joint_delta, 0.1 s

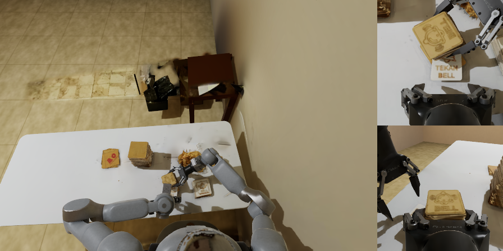R joints -35 74 -21 72 4 -2 -73, 359 132 67, -32 81 -50, 93 37 0, 79. L joints 30 -37 54 -130 -117 12 -79, 265 128 44, 25 -3 -97, -10 -100 0, 92. Camera 75 38 1274, 48 -2 -88, -2 -100 1

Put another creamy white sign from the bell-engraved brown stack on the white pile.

R500500500500500500500459 L483494509517496499514499
